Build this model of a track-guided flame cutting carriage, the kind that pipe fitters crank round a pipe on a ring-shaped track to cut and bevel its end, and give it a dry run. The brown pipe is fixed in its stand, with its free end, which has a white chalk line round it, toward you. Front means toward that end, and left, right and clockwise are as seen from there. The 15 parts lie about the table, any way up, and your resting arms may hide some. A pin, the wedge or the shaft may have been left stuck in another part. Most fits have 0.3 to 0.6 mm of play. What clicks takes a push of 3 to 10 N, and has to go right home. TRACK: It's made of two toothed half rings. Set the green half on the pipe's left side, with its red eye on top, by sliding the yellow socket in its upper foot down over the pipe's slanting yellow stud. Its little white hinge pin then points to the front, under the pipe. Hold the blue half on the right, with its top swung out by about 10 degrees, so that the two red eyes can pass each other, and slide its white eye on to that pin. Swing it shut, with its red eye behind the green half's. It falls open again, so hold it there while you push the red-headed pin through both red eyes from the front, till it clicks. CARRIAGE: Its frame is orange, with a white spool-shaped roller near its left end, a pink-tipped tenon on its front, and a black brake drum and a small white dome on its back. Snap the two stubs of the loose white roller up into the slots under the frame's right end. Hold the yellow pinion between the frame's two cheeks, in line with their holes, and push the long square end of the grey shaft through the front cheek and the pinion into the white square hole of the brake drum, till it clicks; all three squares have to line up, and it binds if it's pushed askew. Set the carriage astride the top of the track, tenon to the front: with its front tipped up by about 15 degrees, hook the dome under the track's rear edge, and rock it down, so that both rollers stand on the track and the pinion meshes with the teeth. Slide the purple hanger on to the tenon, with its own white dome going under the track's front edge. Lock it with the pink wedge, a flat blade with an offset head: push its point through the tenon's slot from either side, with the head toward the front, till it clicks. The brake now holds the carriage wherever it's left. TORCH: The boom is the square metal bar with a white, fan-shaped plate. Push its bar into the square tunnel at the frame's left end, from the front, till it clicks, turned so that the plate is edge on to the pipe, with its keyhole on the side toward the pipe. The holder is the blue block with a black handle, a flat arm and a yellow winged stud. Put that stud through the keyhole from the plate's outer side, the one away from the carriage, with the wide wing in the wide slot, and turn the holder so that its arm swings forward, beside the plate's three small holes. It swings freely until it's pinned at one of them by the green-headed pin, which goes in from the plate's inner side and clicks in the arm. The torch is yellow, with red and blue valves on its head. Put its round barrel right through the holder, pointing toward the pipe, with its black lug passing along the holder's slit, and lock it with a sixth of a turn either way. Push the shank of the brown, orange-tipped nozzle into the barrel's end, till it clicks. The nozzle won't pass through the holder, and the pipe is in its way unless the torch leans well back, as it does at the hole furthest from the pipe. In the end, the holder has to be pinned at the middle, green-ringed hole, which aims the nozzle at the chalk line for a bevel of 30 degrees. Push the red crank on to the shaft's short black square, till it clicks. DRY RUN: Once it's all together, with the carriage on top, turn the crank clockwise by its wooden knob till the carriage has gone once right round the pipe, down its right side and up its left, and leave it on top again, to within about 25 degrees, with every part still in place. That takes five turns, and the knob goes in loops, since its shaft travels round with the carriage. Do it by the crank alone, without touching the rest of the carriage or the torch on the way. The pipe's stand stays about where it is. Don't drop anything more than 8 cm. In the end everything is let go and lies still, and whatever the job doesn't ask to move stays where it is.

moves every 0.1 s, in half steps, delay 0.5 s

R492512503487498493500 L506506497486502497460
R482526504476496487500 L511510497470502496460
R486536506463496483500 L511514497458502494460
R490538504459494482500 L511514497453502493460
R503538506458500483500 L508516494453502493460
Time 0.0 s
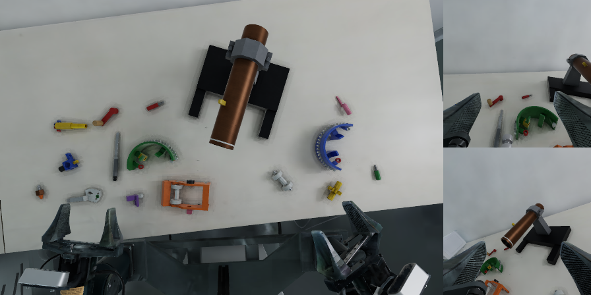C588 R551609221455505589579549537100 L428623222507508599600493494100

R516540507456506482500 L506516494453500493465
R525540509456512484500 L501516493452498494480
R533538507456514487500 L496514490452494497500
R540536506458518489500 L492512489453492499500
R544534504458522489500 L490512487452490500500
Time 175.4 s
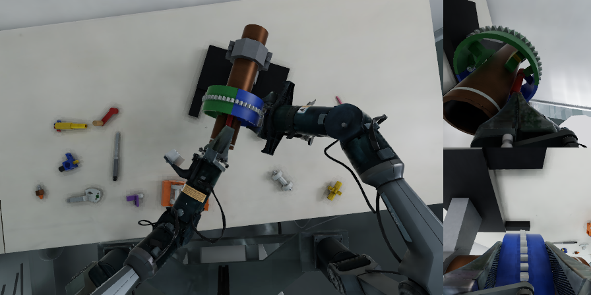C588 R518643271443580518470500405056 L505625262546518587502402519000

L501500527
L501498527
L501500527
L501500527
L503500525
L501498527
L501500527
L501500527
L501500527
L501500527
L499500516
L496500507
L496500507
L494502500
L492502494
L492502489
L490504484
L487504482
L487502479
L489498480
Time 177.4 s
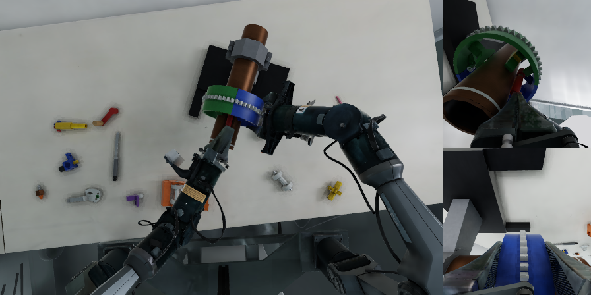C588 R518643271444581518470500405056 L505625262546518587502402519000

L490498484
L492498489
L492498492
L493498493
L493498493
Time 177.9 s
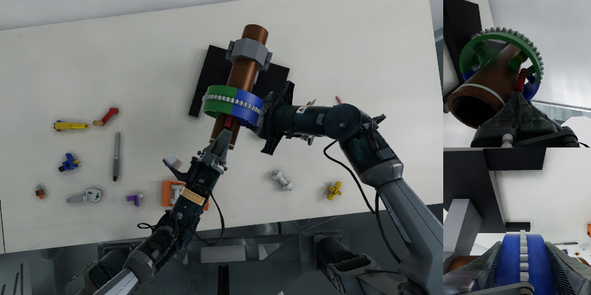C588 R518643271444581518470500405056 L504626261545518587501402520000

L493500493
L494500494
L497500497
hold
hold
hold
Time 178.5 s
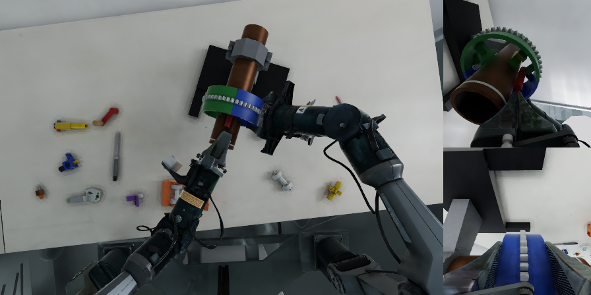C588 R518643271444581518470500405056 L504625260545518587502402519000

R497500503 L500500506
R494498503 L503500511
R493496504 L504500516
R490494504 L508498520
R490496504 L510498521
R490496504 L511502520
R490496504 L511506517
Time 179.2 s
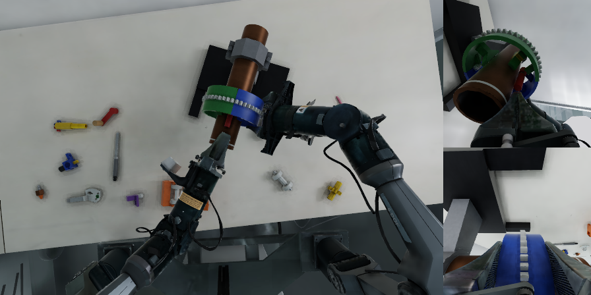C588 R518643271444581518470500405056 L503625259545518588502402519000

R490496504 L510506516
R490496504 L510504516
R490496504 L511504517
R490496504 L511504517
R490496504 L511504517
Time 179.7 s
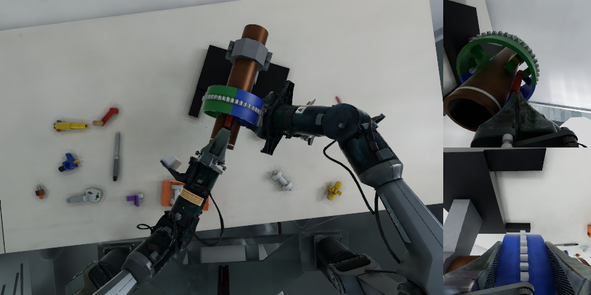C588 R518643271445582518470500405056 L504625262544517588501402518000

R490496504 L510504518
R490496504 L510504521
R490496504 L511504520
R490496504 L510504521
R490496504 L510504521
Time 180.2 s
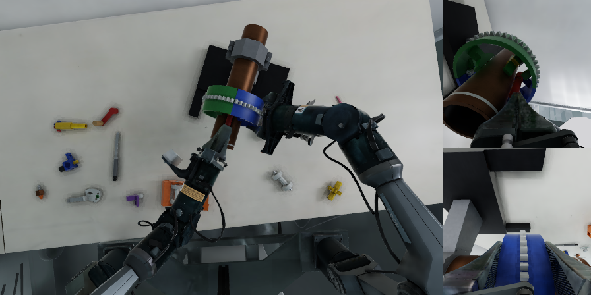C588 R518643271445582518470500405056 L504625263544517588502402518000

R490496504 L508504520
R490496504 L508504520
R490496504 L510504521
R490496504 L510504521
R490496504 L508504520
R490496504 L508504520
R490496504 L508504520
R490496504 L510504521
R490496504 L510504521
R490496504 L508504520
R490496504 L508504520
R490496504 L510504521
R490496504 L510504521
R490496504 L508504520
R487496501 L508504525
R483496500 L507504530
R483490500 L508502528
R484484499 L508498528
R489484497 L510498527
R494482494 L514500525
R499488496 L514502525
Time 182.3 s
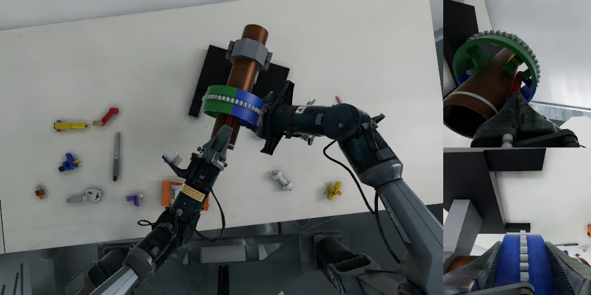C588 R518643271445582518470500405056 L504625263545517588502402518000

R501494496 L514502525
R499500496 L514504525
R497506497 L513506527
R492508500 L510506527
R487510501 L508506528
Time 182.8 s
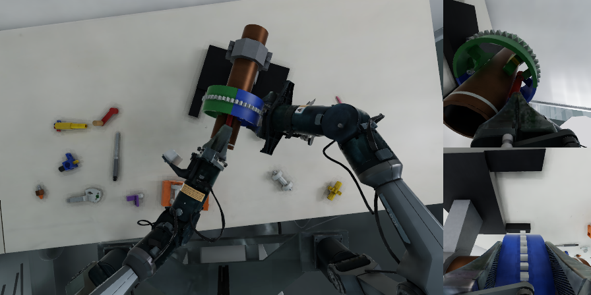C588 R518643271446582518469500405056 L504625263545518588502402519000

R490504501 L507504527
R492496500 L506502528
R490498501 L508500528
R490498501 L508498528
R490498501 L510498527
R490498501 L513498527
R490498501 L514502525
R490498501 L514504525
R490498501 L514504525
R490498501 L513506527
R490498501 L510506527
R490498501 L508506528
R490498501 L506504528
R490498501 L506502528
R490498501 L508502528
R490498501 L510502527
R490498501 L510502527
R490498501 L510502527
R490498501 L510502527
R490498501 L510502527
R490498501 L510502527
R490498501 L510502527
R490498501 L510502527
R490498501 L510502527
R490498501 L510502527
R490498501 L510502527
R490498501 L510502527
R490498501 L510502527
R490498501 L510502527
R490498501 L508502520
R490498501 L506504514
R490498501 L504504510
R490498501 L504504504
R490498501 L503504500
R490498501 L500504494
R490498501 L500504494
R490498501 L501506496
R490498501
R490498501
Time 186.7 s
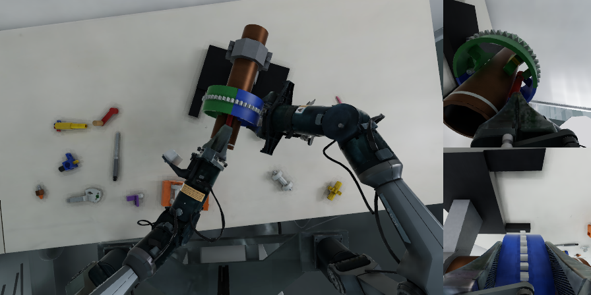C588 R518643271445582518469500405056 L504625263545518588502402519000

R490498501
R490498501
R490498501
R490498501
R490498501
